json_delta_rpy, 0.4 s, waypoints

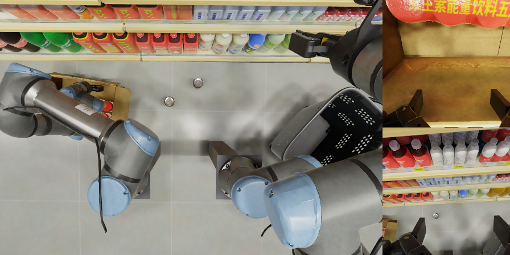R 375 -259 30, 47 -1 -88, -1 -100 0, 88. L 379 522 -946, 25 -4 -97, 14 99 -1, 87. Camera 231 -10 503, -6 -2 -100, 1 -100 2

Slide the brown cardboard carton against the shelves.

{"left": {"position": {"x": 26.5, "y": 12.3, "z": 5.9}, "rotation": {"roll": 0.5, "pitch": -0.1, "yaw": 2.7}}}
